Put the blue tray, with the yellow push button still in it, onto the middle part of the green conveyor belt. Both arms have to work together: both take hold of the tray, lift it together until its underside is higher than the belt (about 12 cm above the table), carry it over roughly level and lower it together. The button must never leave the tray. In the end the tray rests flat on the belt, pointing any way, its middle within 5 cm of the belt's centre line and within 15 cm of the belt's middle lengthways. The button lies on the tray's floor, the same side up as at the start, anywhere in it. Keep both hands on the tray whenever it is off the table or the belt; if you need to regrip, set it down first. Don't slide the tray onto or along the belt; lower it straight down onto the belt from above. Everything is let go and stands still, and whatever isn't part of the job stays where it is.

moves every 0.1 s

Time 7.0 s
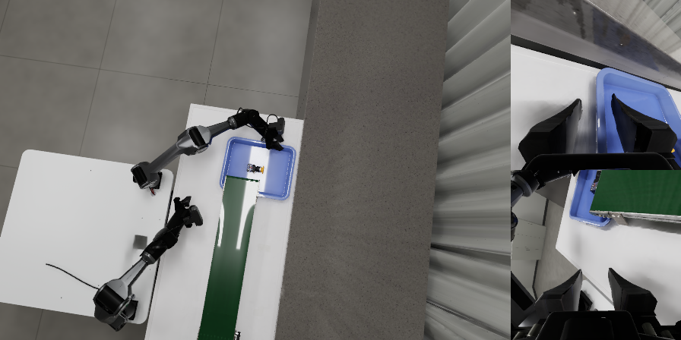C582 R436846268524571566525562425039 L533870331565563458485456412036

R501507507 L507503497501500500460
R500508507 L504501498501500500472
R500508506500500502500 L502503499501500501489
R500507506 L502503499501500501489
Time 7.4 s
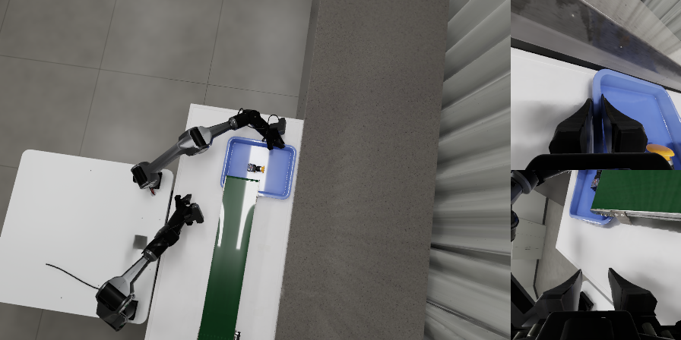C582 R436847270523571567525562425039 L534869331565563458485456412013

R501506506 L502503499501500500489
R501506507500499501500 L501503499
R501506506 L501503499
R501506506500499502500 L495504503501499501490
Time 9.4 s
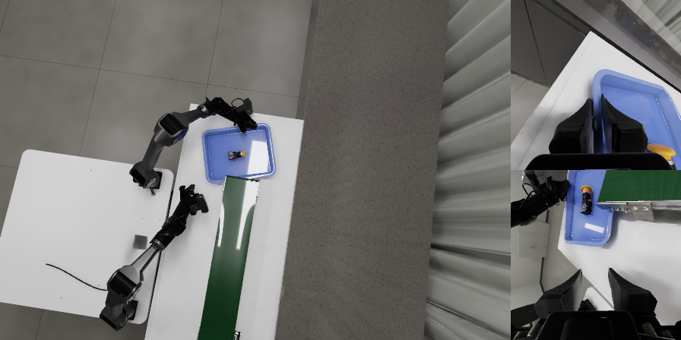C582 R438853281518570570523566428039 L501869355576562480513456411013

R500503505 L457514514500494502490
R500502505 L456514512500495502490
R500501504 L457514509500495502490
R499501503 L468513504500498502490
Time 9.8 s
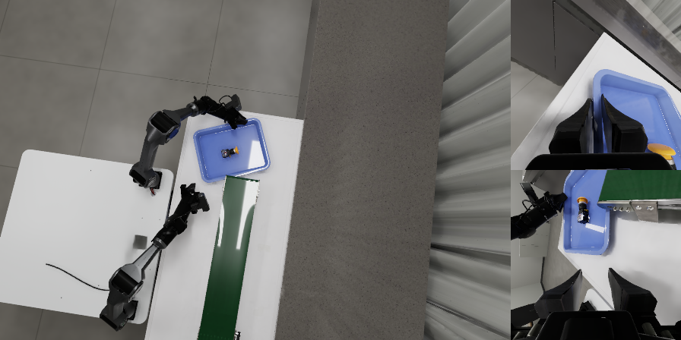C582 R438853282517569570523566429039 L490869360577562488522456413013

R499501502501499502500 L471514501500498502490
R499500502 L472513499500499502490
R499500502 L472514499500499502490
L475514498
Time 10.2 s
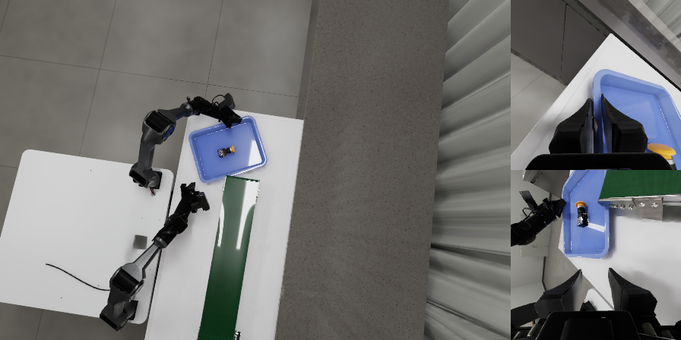C582 R438854283516569571523567429039 L484869362578562492526456414013

R500499501 L478513497500501502490
L480513496
L481513495500502502490
R500500500 L482514494
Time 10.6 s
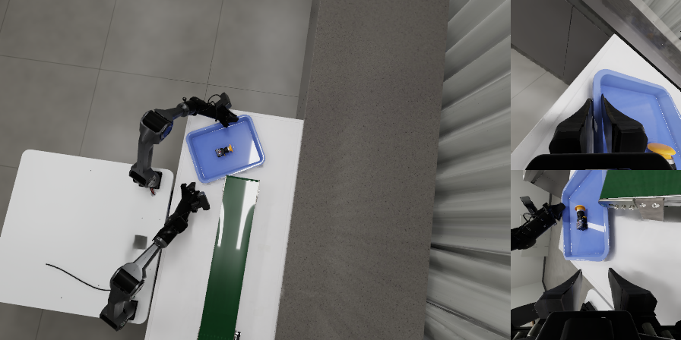C582 R438854283516569571523567429039 L480870363578562495530456415013

R500500501 L482514494500502502490
L483513494500503502490
L485513493500503502490
L488513493499504501490
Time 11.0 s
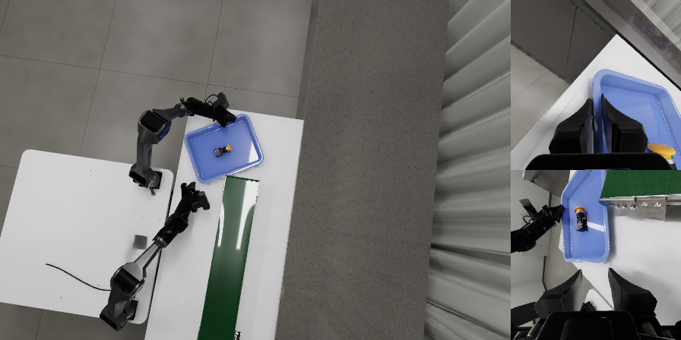C582 R438854284516569571523567429039 L478870364578562497531456416013

L490513492499505501490
L491513492500505502490
L492513492500505502490
L492513492499505502490
L492512492500505501490
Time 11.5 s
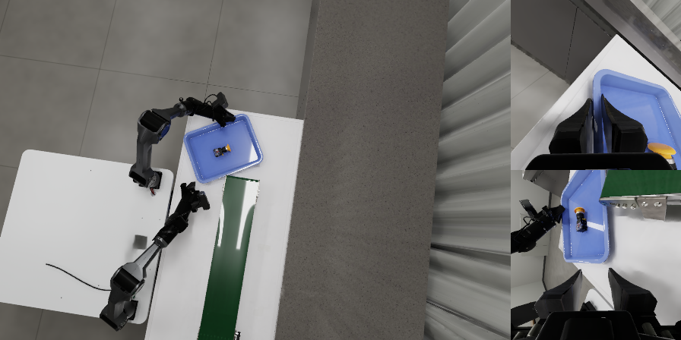C582 R438854284515569571523567429039 L477870364578562496531456416013

L494511492500504501490
L496511493500503502490
L497511493499503502490
L497511493499503502490
L497510494499503502490
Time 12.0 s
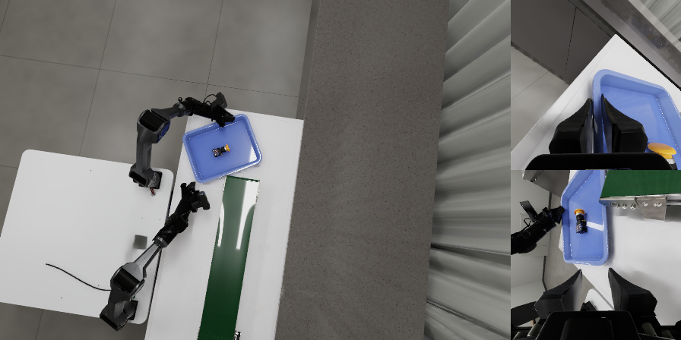C582 R438854284515569571523567429039 L476870364579561496530456415013

L497509494500502502490
L498509494
L498510494499502502490
L497510494499502502490
L497509494499502502490
L497509494500502502490
L498510494499502502490
L498510494499502502490
L497509494500502502490
R508504501 L497510494499502502490
R516509502 L498510494499502502490
R522517504499498500500 L498510494499502502490
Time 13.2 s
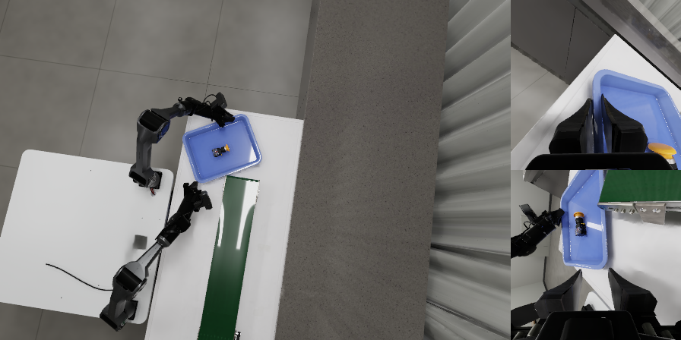C582 R441856284515569571522568430039 L476870364579561496530456415013

R524522506498497500500 L497510494499502502490
R515516504499497500500 L498509494499502502490
R508515507 L498509494499502502490
R504514511499497499500 L498510494499502502490
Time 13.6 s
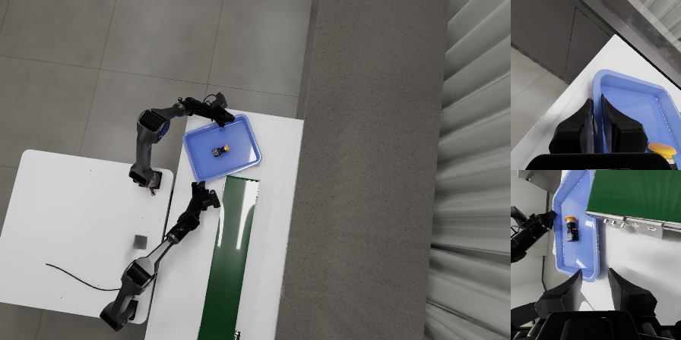C582 R447862285514570570522567429039 L476870364579561496529456415013

R502513513500497499500 L498510494499502502490
R499509509 L498509494499502502490
R498507508 L498509494499502502490
R498504509 L498510494499502502490
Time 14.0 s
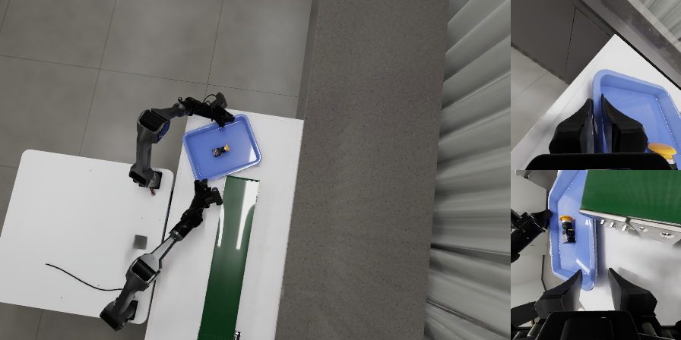C582 R448867289513570571523567430039 L476870364579561496529456415013

R497503509 L498510494499502502490
R497503509 L498509494499502502490
R497502507 L498509494499502502490
R497501507 L498510494499502502490
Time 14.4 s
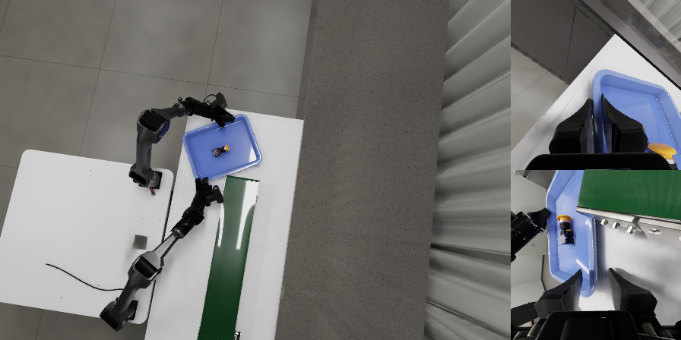C582 R449869291513570571523567430039 L476870364579561496529456415013

R497501507 L498510494499502502490
R497500508 L498509494499502502490
R497498505500499499462 L498509494499502502490
R497497503500499499462 L498510494499502502490
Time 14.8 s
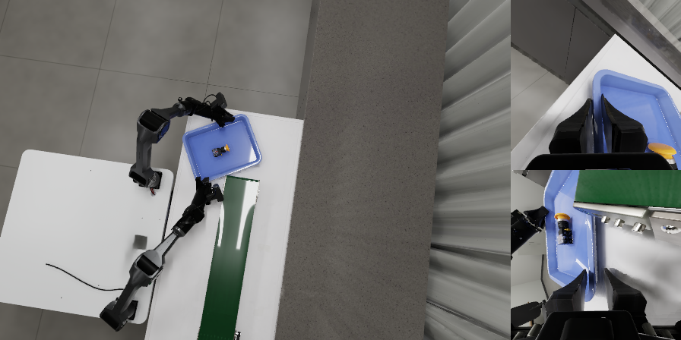C582 R449871293512570571524567430018 L476870364579561496529456415013

R497495503500499499477 L498510494499502502490
R499497500499499499490 L498509495499502502490
R499497500499499499490 L498510495499502502490
R498497500499500499490 L498510494499502502490
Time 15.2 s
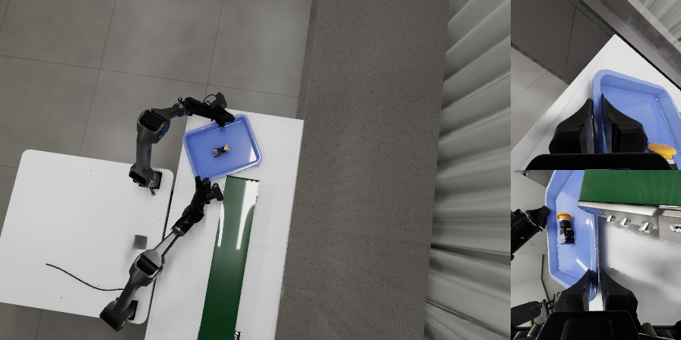C582 R448870293512570571524567430012 L476870364579561496529456415013

R499498500 L498509495499502502490
R499498500 L498509495499502502490
R499498500 L498509495499502502490
R499498500 L498509495499502502490
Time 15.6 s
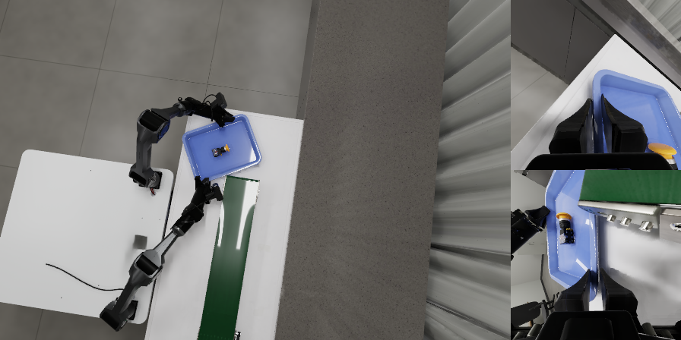C582 R448870293512570570524567429012 L476870364579561496529456415013

R499498500 L498509495499502502490
L498509495499502502490
L498509495499502503490
L498509495500502503490
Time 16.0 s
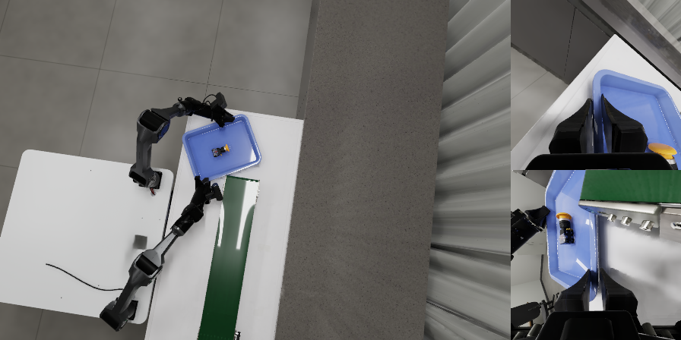C582 R448870293513570570524566429012 L476870363579561495529456415013

L498509495
L498509495
L498509495
L498509495
L498509495
R496497504500501500490 L499506498500503502490
R491495508500503500490 L499503500500505502490
R490487509501505500490 L500491503500505501490
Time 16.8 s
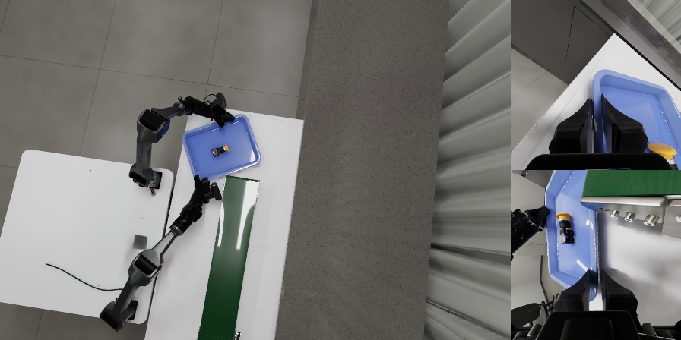C582 R447870294514571569522566428012 L476870364579561494528455415013

R490480509501505500490 L500479505500505500490
R493469507501504499490 L501468504501504500490
R497459506502503498490 L503457502501503499490
R502451505502502497490 L506446502501503497490
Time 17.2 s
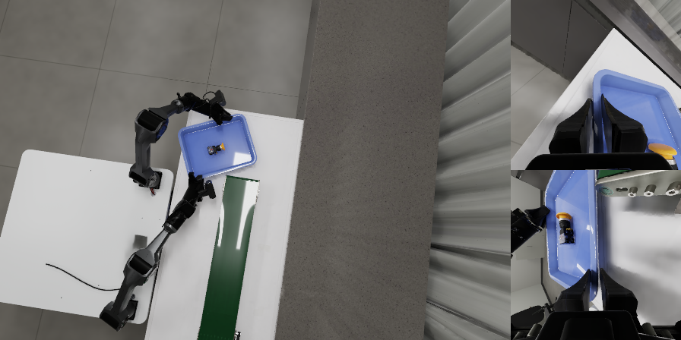C582 R442864295513573567517565426012 L473866364575565490527455415013

R505446504503501496490 L508438503502502495490
R507446500503501495490 L509437499502502495490
R507447496503501495490 L509437495502502495490
R509450489503500495490 L510439489502502495490
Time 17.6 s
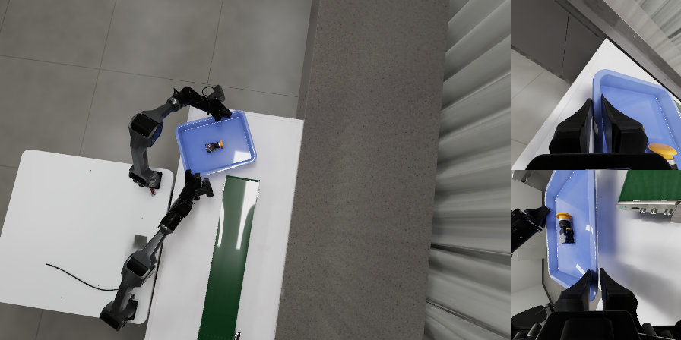C582 R441851295514573567517565426012 L473853364575565489526455415013

R512452483503500495490 L512442484502501495490
R515458481503500495490 L514448482502501495490
R515465480503500496490 L514454482502500495490
R513476486502500496490 L510466489502500496490
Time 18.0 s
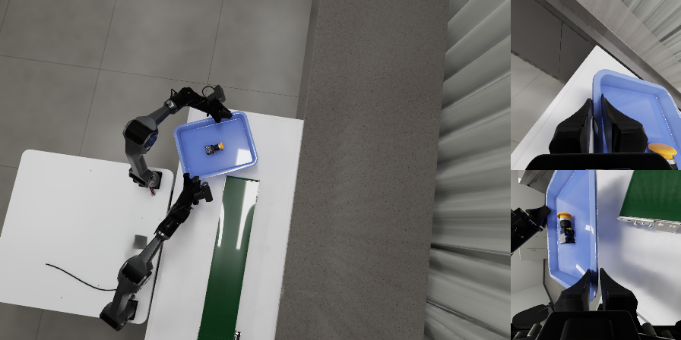C582 R442840290515572568517565426012 L475842358576564488525455414013

R511485492502500496490 L508475495502500496490
R510490497502500496490 L507480500503500496490
R510492498502500496490 L507481501503500496490
R510492499502500496490 L507481502503500496490
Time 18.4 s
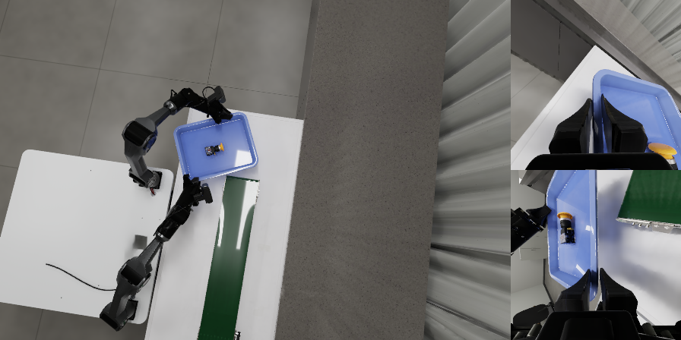C582 R443839289515572567517565426012 L475842357576564488525454414013

R510492499502500496490 L507481502503499496490
R510492499502500497490 L506483502503500496490
R509494499502500497490 L506486502502500497490
R506496500 L504490502502500498490
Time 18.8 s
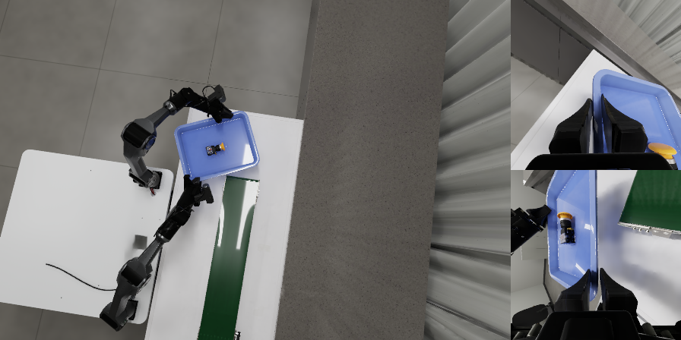C582 R444837289516571569519566427012 L477838357577563489524455414013

R504499500 L502496502
R502500499
hold
hold
